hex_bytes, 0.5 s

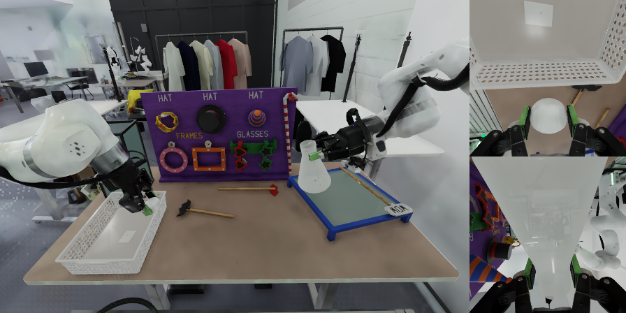R 219 313 577, -95 29 -12, 13 1 -99, 47. L -274 429 487, 29 95 9, -4 -9 100, 51. Camera 558, -2 48 88, 100 4 0

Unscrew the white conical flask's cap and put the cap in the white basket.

98C7BB60C88A60D845EAEA477FB8578B9A0684FDCB
